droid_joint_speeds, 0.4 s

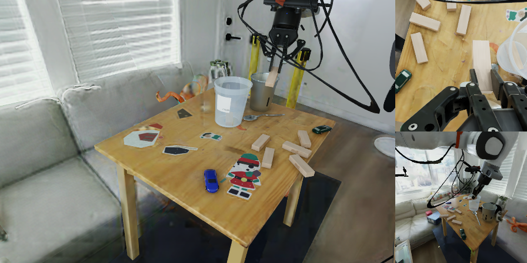R joints -15 12 -12 -85 22 83 53, 552 -152 187, -5 41 -91, 98 18 3, 24. Camera 323 605 420, 48 -71 -52, -83 -56 0

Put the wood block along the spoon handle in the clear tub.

[0.28, 0.03, 0.11, 0.16, -0.51, 0.24, 0.00, 1.00]
